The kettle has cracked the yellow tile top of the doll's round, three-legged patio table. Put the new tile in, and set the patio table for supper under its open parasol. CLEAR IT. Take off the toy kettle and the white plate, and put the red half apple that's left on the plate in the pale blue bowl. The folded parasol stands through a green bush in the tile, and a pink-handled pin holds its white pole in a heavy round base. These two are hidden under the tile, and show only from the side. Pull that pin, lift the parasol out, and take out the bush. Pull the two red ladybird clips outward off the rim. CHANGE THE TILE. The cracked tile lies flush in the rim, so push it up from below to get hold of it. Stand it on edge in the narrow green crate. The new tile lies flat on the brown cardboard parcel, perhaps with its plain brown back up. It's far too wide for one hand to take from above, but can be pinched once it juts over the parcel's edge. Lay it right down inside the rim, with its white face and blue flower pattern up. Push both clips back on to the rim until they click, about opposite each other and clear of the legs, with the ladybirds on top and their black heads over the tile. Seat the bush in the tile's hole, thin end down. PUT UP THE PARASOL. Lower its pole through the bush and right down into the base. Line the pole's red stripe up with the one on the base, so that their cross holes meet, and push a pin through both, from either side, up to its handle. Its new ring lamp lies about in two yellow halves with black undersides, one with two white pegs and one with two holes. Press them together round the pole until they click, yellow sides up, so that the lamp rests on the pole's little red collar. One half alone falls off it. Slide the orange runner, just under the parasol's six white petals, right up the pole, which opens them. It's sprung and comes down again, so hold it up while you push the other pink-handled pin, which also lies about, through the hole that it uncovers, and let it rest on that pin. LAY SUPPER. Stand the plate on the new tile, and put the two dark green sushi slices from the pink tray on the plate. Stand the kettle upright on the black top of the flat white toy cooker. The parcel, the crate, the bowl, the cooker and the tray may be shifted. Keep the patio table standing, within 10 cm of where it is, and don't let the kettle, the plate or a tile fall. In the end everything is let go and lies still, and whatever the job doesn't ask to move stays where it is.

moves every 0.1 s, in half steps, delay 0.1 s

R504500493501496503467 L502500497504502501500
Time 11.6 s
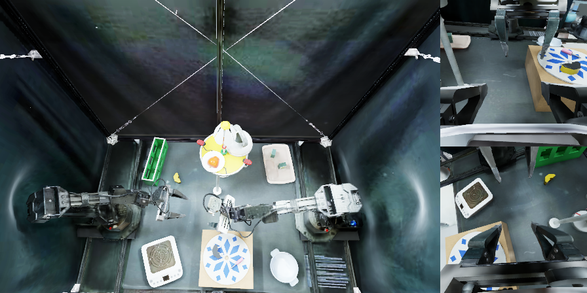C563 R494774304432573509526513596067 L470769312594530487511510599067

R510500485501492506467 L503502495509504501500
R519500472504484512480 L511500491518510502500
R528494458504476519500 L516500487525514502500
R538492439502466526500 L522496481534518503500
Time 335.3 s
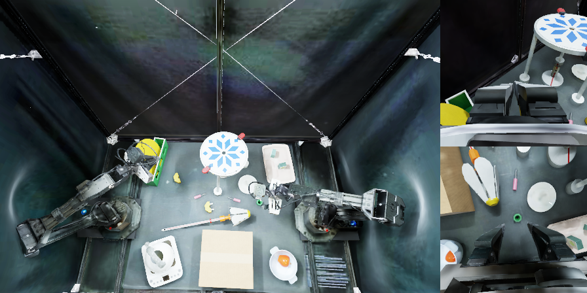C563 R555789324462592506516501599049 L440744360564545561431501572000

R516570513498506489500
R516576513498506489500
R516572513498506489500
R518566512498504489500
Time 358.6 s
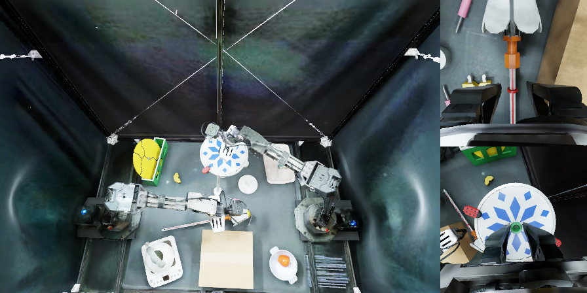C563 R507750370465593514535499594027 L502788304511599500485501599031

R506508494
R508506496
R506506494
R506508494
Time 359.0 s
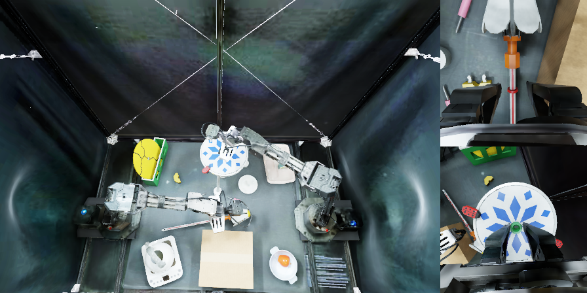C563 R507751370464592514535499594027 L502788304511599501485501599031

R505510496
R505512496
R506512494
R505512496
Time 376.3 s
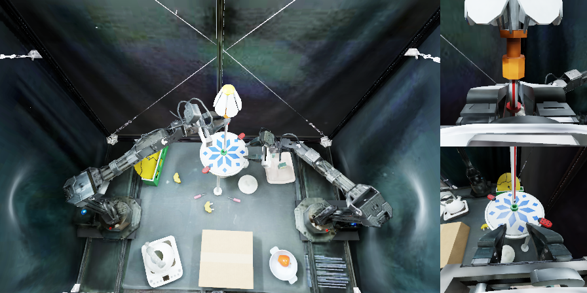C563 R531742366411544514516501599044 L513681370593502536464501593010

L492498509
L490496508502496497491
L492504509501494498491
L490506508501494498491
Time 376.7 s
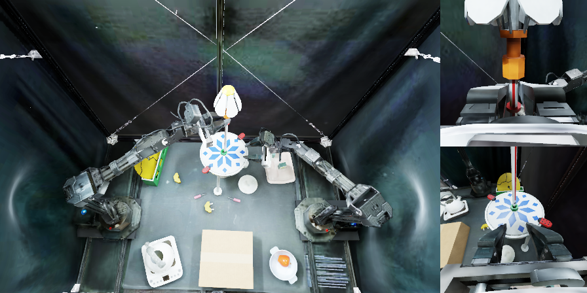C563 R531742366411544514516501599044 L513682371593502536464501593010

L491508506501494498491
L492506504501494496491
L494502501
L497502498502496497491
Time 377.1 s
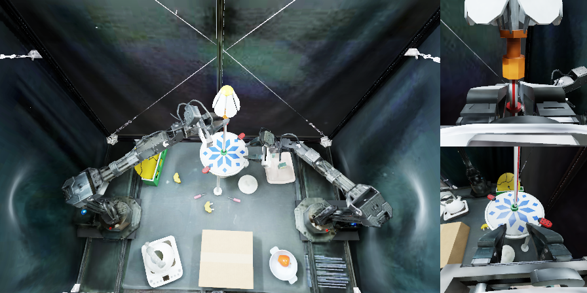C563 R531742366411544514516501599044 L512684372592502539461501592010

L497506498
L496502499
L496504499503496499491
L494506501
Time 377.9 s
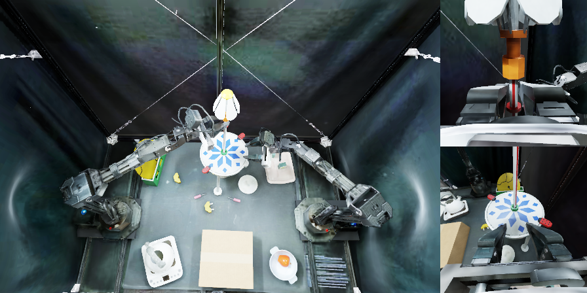C563 R531742366411544514516501599044 L512688372591503542458501591010

L496502499
L497500498
L494500501
L494496501
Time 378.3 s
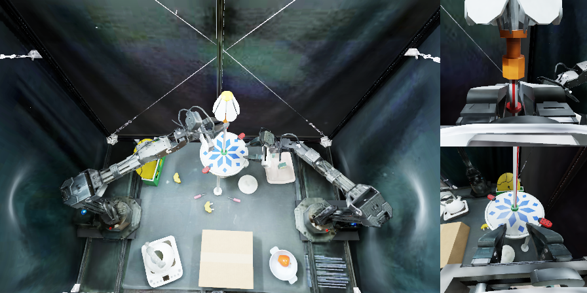C563 R531742366411544514516501599044 L512690372590502543457501590010

L494496501
L494492501
L494492501
L494490501
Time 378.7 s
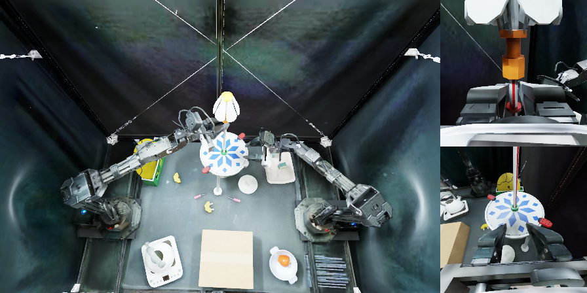C563 R531742366411544514516501599044 L513691372590502543457501590010

L494490501
L494490501
L494490501
L496492499
L494494501
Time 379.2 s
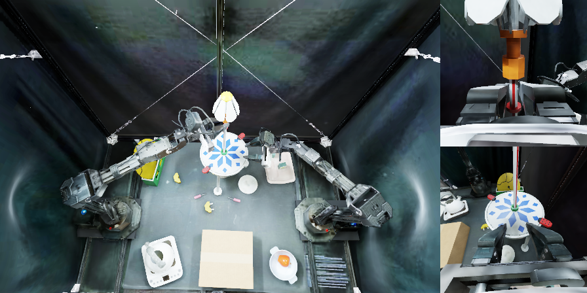C563 R531742366411544514516501599044 L512691372590502543457501590010

L496496502
L496494502
L496494502
L496494502
L497494501
L497494501
L496494502
L497494501
L499496502
L499496502
hold
L499504502
L499508502
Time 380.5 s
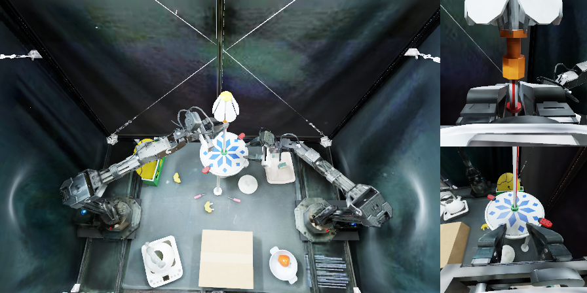C563 R531742366411544514516501599044 L512690371590501543457501590010

L499524502500498500491
L501540503500496500491
L499552502
L499558502
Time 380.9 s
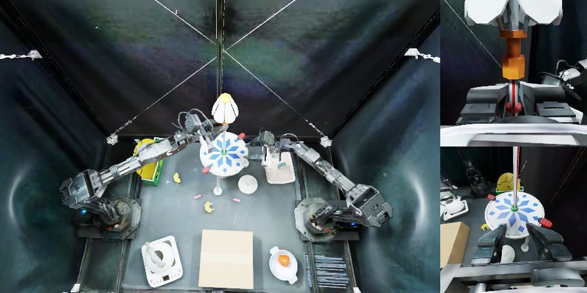C563 R531742366411544514516501599044 L512695372590501544456502590010

L500562500
L499560502502500501491
L502562501502504501491
L502560501502508501491
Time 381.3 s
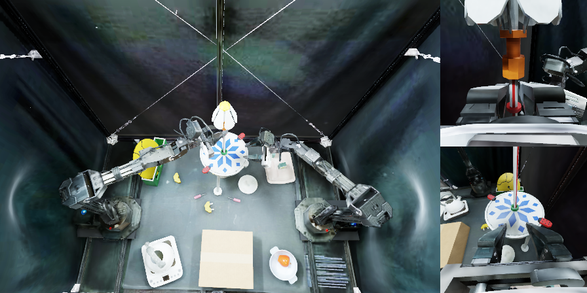C563 R531742366411544514516501599044 L512704371590500544456502590010

L501548503504506505491
L502546504504506505491
L504546505499506504491
L504546508499506504491
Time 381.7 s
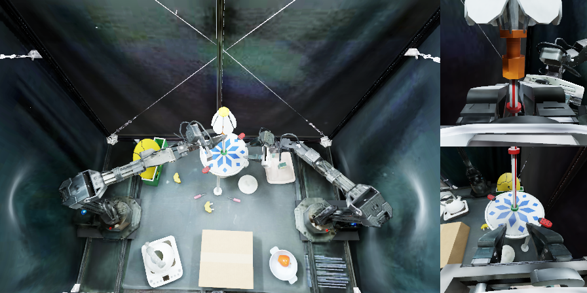C563 R531742366411544514516501599044 L511710370592499540460501592010

L502544511498504506491
L503538509
L503538509
L502540511497500505491
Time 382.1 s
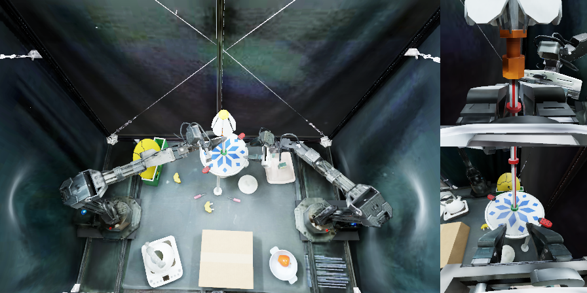C563 R531742366411544514516501599044 L511713370593499537463500593010

L502542511497502505491
L502534511
L502530511
L502526511
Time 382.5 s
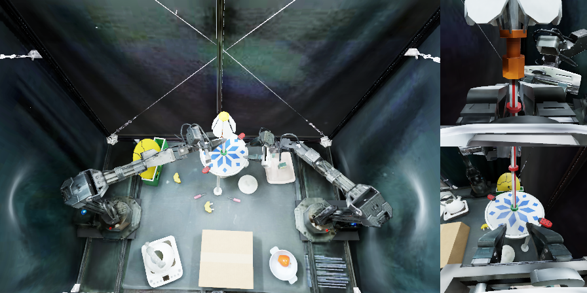C563 R531742366411544514516501599044 L511715370594499535465500594010

L502526511
L501526513
L501526513
L503524514
L503524514
L502522511
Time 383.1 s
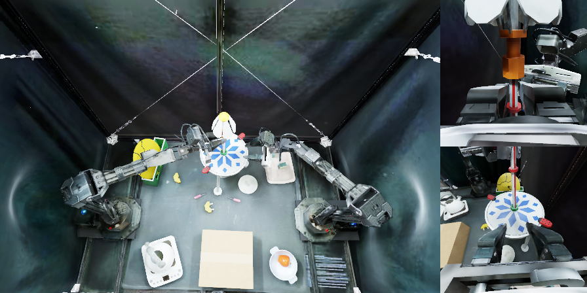C563 R531742366411544514516501599044 L511716370594499535465500594010

L502524511
L502522511
L501522513
L501520513
L501522510
L502522511
L502520511
L502520511
L502522511
L502520511
L502522511
L502520511
L502522511
L501520513
L502522511
L502522511
L502522511
L502520511
L501522513
L502522511
L501522513
L503526509497498505491
L504526508497498505491
L506530509496498507491
L507530507496498507491
L506534506496498507491
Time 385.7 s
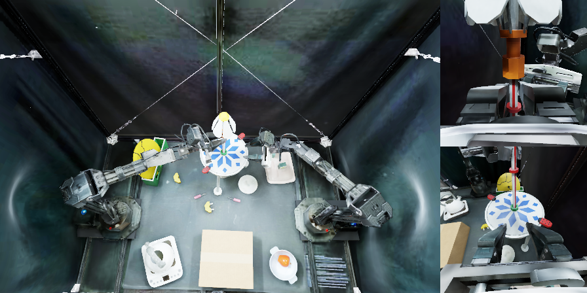C563 R531742366411544514516501599044 L512717370593500536464500593010

L506536506497498505491
L506540506
L504538508
L504540508497500505491
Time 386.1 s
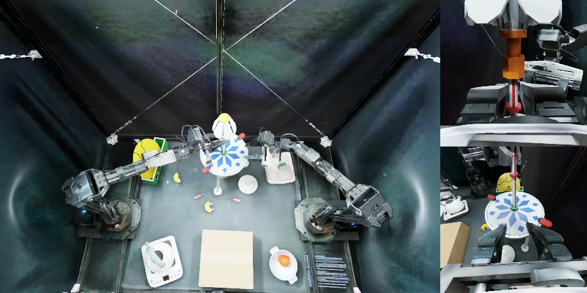C563 R531742366411544514516501599044 L512719370593500536464500593010

L504536505
L503536507
L503538507
L503538509495498504491
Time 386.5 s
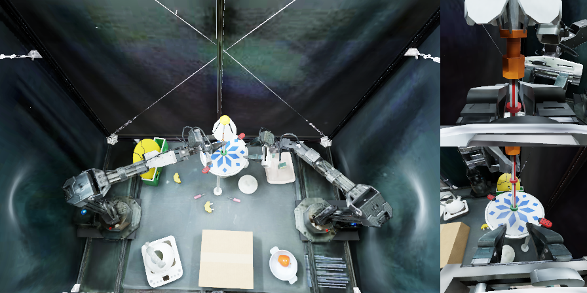C563 R531742366411544514516501599044 L512721370594501535465499594010

L503538509495498504491
L503536507
L503538507
L503540507
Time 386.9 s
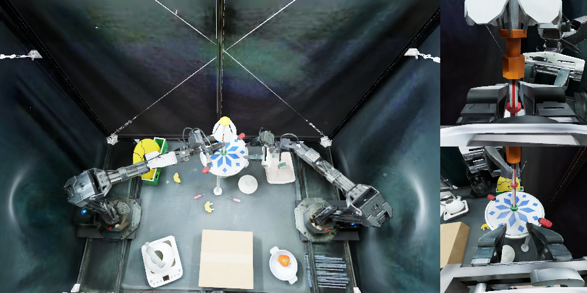C563 R531742366411544514516501599044 L512724370593501536464500593010

L503538507
L503536507
L503538507
L502536508
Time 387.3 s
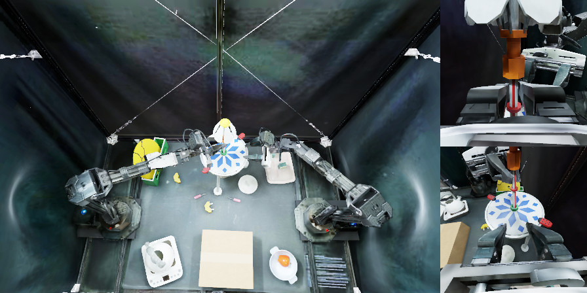C563 R531742366411544514516501599044 L512727370593501536464500593010

L503540507
L500538507
L501538506
L502538508
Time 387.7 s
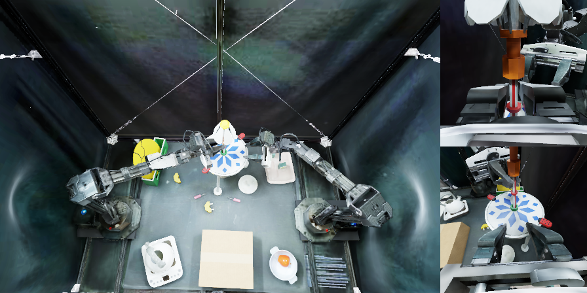C563 R531742366411544514516501599044 L512729370593501536464500593010

L503538507
L501534506
L501534506
L503538507
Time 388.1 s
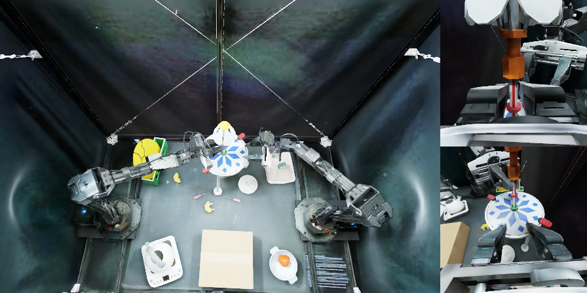C563 R531742366411544514516501599044 L512731370593500536464500593010

L500500500500500500491
hold
L500506500
hold
R500500500498500499490 L500504500500500500523
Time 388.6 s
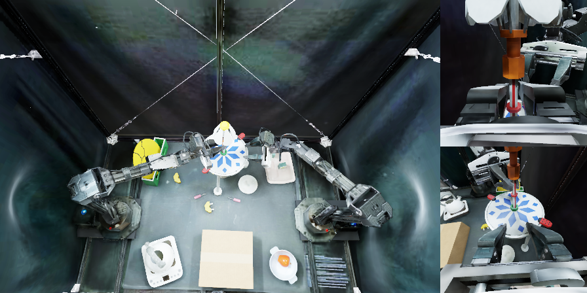C563 R531742366411544514516501599044 L512731370593500536464500593010

R500500500500500500490 L500504500500500500523
R500498500500500500495 L499504502499500502517
L500506500
L499506502
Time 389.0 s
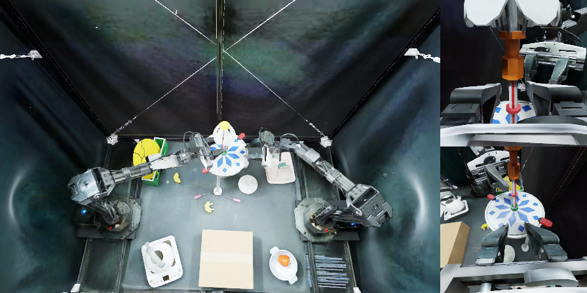C563 R531743366411544514516501599035 L512731370594499535465499594031

L501506503
L501504503
L499506504
L499504504
L498504503
L496504502
L484506502
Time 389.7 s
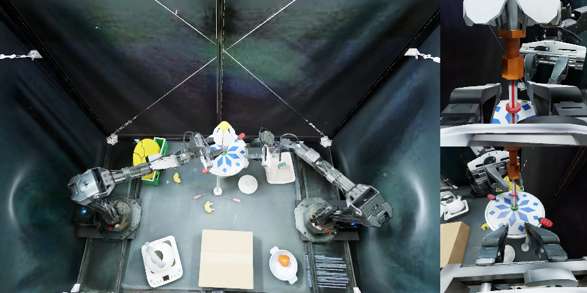C563 R531743366411544513516502599035 L512731370594500535465499594031

L473508501497498501500
L462510496
L453512491
L448514487
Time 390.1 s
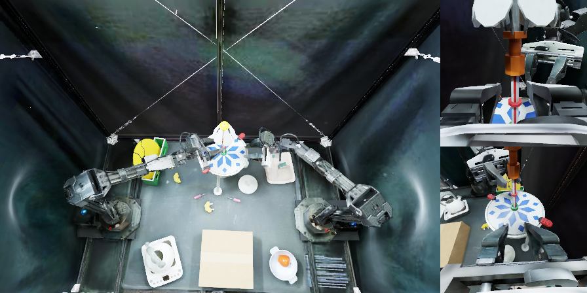C563 R531743366411544514516502599035 L507730369594499535465499594031

L448512485
R497498498 L443516488495494504500
R492498494501498498500 L441518492493492507500
R476496479501490496500 L434524502492486516500
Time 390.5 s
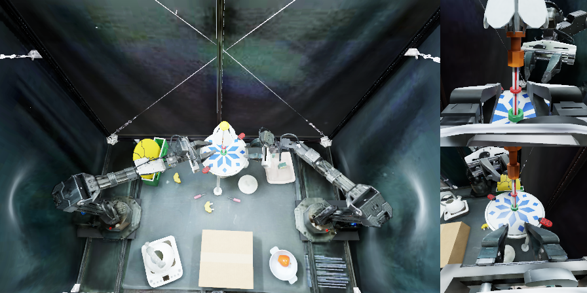C563 R531742366411544514516501599035 L498730366593500537463500593031

R459496463503484492500 L427530512489480524500
R444502446504476486500 L425534515487476527500
R438508437504472483500 L425536515485476531500
R445510442504474486500 L437534511485482526500
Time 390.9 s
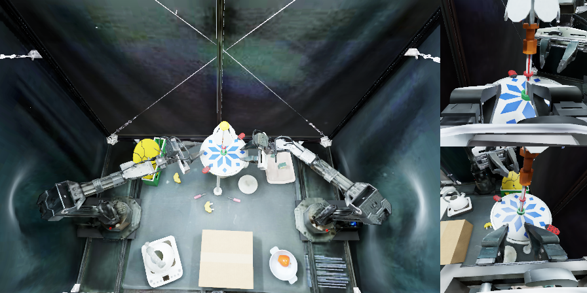C563 R525741361413548507507499600035 L486731366588512546453498588031

R447512443506474484500 L438536510485482526500
R443510441505474482500 L433538511486482529500
R443512438505474482500 L433536511487482527500
R441516437508474481500 L431532510487480527500
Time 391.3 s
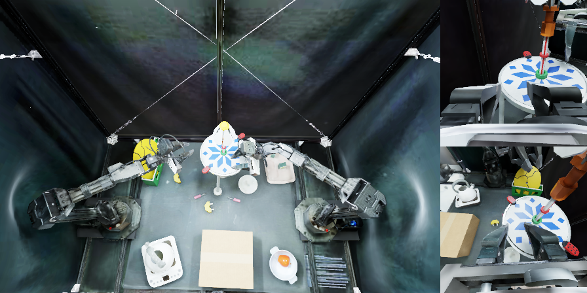C563 R515743351418557495492497600035 L474734367580527553445498584031

R438518437508474481500 L427528509488480528500
R440516439508476481500 L427524512488482528500
R441518441511476481500 L425522508482484527500
R440522446512478479500 L422522506479484524500
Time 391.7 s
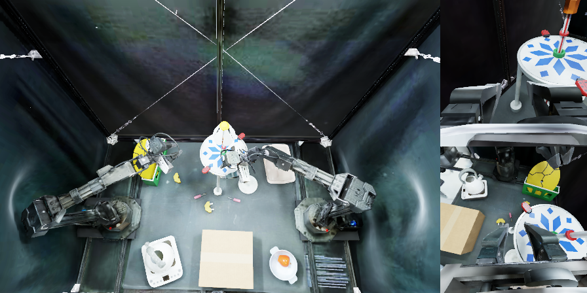C563 R505745341426566487478495597035 L461736368569542559438494578031

R440522446512478482500 L423520500478484522500
R441528449513480480500 L424522495476488522500
R442532454514482478500 L424524488474490521500
R443534455514482478500 L427522487472490517500
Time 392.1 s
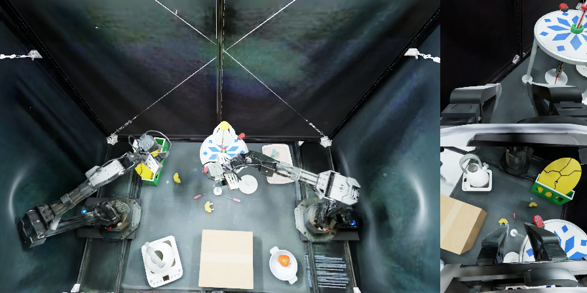C563 R495750334437576483466492594035 L446739366558557558433495574031

R444538458516484479500 L438518485474494514500
R444544461517484478500 L449516483475498512500
R449544464516486479500 L462514485479498510500
R453550469514490478500 L475514491484498506500
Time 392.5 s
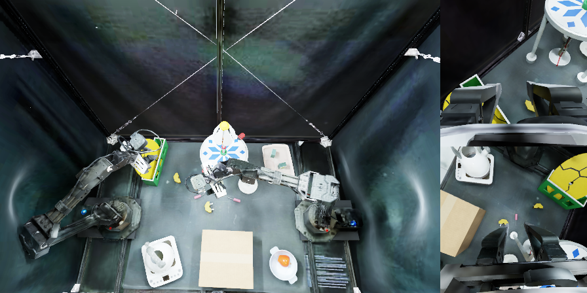C563 R485758328450586485457490590035 L435740363552568551431498572031

R456556476514494478500 L486512496488500504500
R460554481514496478500 L493510500491500503500
R467558488512498479500 L498508503492500504500
R473562497509502479500 L502506504495500504500
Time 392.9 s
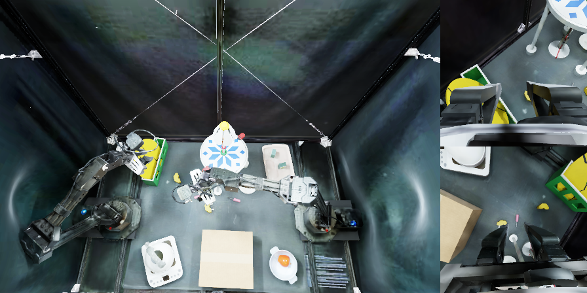C563 R478769325464593491453490588035 L431740361551571548431501572031

R477566502509504479500 L503508507
R487564513506508480500 L504508508
R493558517505508482500 L506510506
R498552521504510483500 L506508506
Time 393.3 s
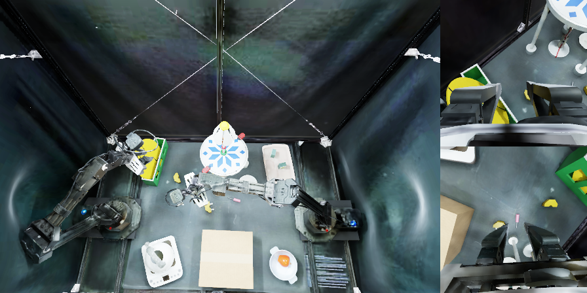C563 R475783327477597496456494589035 L431740361551572548431501572031

R497540522502510487500 L506508506
R497518515502506494500 L506508506
R501510517502504497500 L506510506
R501506517501506498500 L506510506
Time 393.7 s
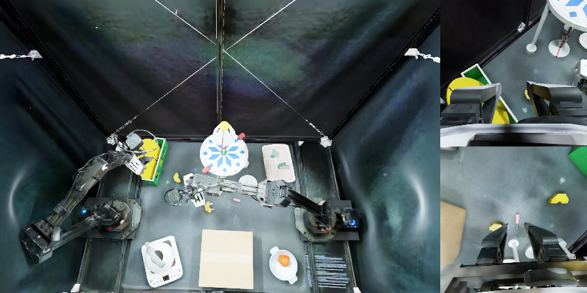C563 R475791330486599497460497591035 L431740361551572548431500572031

R503510517501506496500 L506510506
R502508516501506496500 L506510506
R501504513 L506510506
R501502510501504498500 L504508505
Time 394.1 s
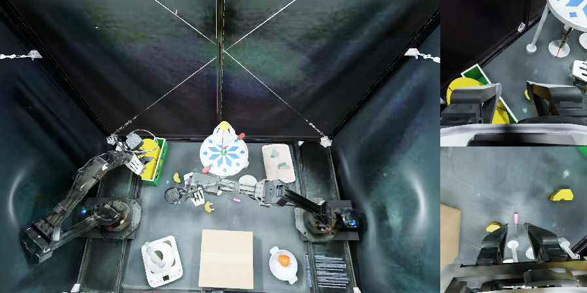C563 R476795332489599497463499593035 L431740361551572548431501572031

R499498509 L502504504
R501498510503502499500 L503504502
R501498510501502498500 L503506502
R500494507 L503504502
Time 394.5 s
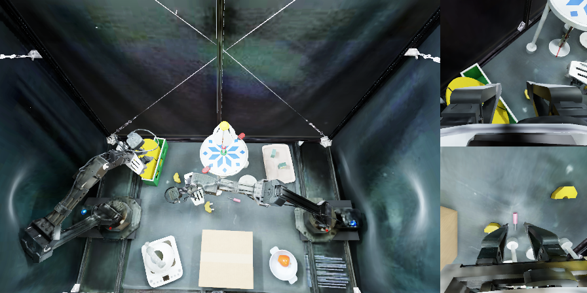C563 R476798333491600497464500593035 L432741361550572547431501572031

R498490503 L502504504
R498486503 L502504504
R498484503 L503506502
R498486503 L501504503
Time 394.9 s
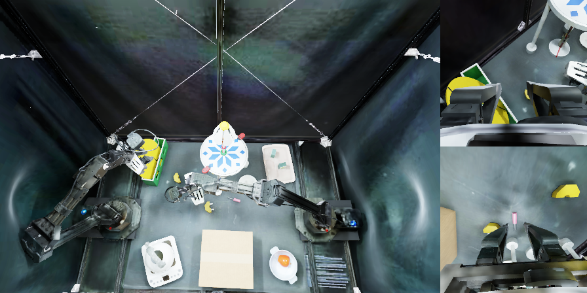C563 R476799334493600497465500594035 L432741361550572547431501572031

R498486503 L501504503
R497486501 L501504503
R496486502 L503504502
R496486502 L503504502
R497484501 L501504503
R498486503 L502504501
R496484502 L501504503
R497484501 L503504502
R498486503 L503504502
R498484503 L502506504
R498486503 L502502504
R498486503 L501504503
R498486503 L502504501
R497486501 L501504503
R499486502 L503504502
R497486501 L503506502
R498486503 L502504501
R498486503 L501504503
R499488502 L501506503
R499486502 L502506504
R498488503 L503506502
R499492502 L501506503
R500498500 L502504501
R502502501 L502504501
R502506497 L503506502
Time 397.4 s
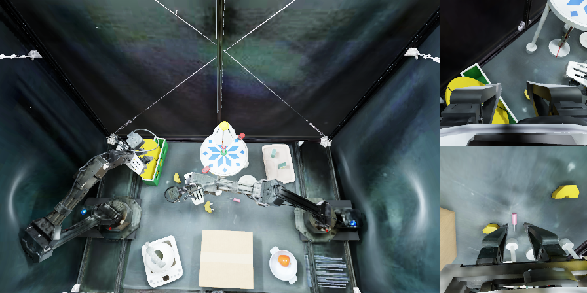C563 R476799334492600497465500594035 L432741361550572547431501572031

R503506499 L503504502
R501502498 L502506504
R501500498500498500500 L501504503
R502502494 L501504503
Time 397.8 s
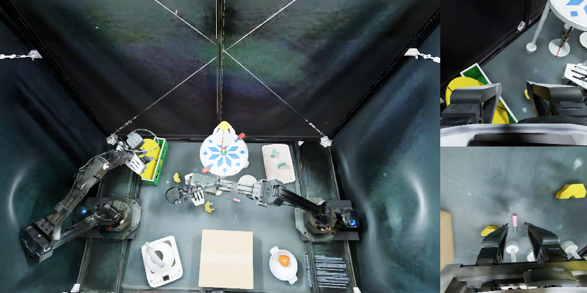C563 R476802334492600497465500594035 L432741361550572547431501572031

R502504497 L502504501
R502508494 L503506502
R503510495 L503506502
R503512495 L502506504
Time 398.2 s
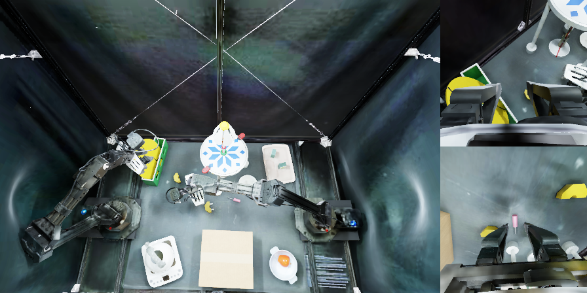C563 R476803334492600497465500594035 L432741361550572547431501572031

R503514495 L502504501
R504514493499496497500 L502504501
R502510494 L502504501
R503514495 L503506502
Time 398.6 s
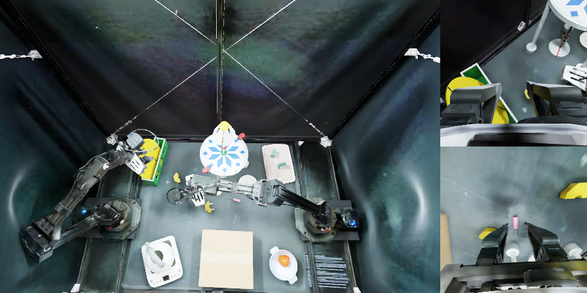C563 R477806333493600497465500594035 L432741361550572547431501572031

R499512494 L503506502
R498510496 L502504504
R503516495 L502504501
R503516495 L502504501
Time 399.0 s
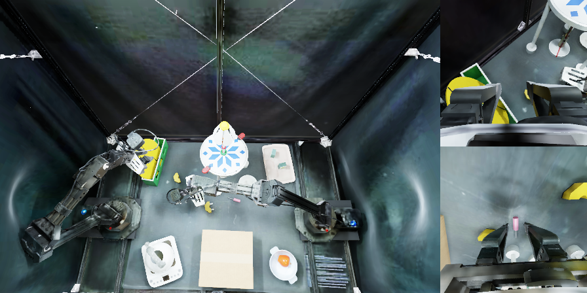C563 R477808334493600497465500594035 L432741361550572547431501572031

R503520495 L502504501
R503522495 L501506503
R503522495 L503506502
R502520497 L502504501
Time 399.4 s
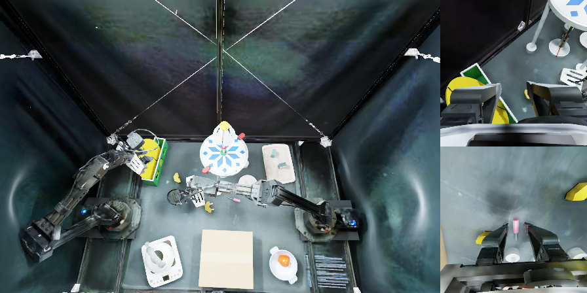C563 R477810334493600497465500594035 L432741361550573547431501572031

R500500500500500500500
L502504501
hold
R499502497
R499500497500498500466 L501502503498500499535
R501500498500498500466 L501500503500500500535
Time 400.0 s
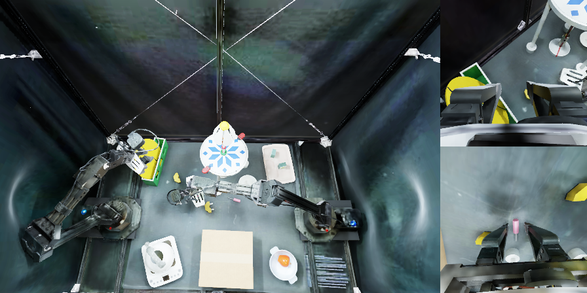C563 R477810334493600497465500594028 L432741362550573547431501572038

R500500500500500500480 L499500502500500500521
R501502498500500500489
R500502500500498500489
R500500500500498500489
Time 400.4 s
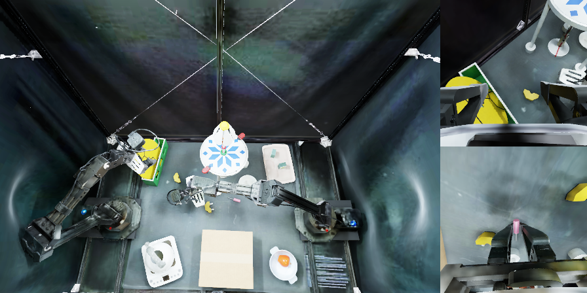C563 R477810333493600497465500594012 L432741361550573546431502572065

hold
hold
hold
hold
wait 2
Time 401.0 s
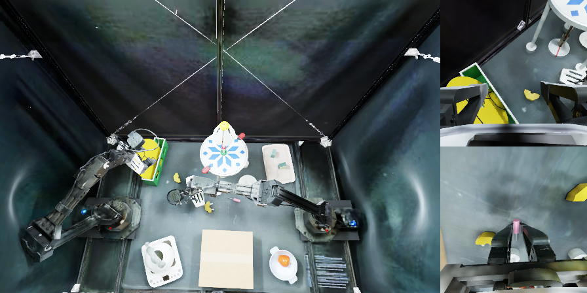C563 R477810333493600497465500594012 L432741362550573547431502572065

hold
R498486499501500503490
R494466498
R495452497501502506490
R495442497500504507490
R492438483498510511490
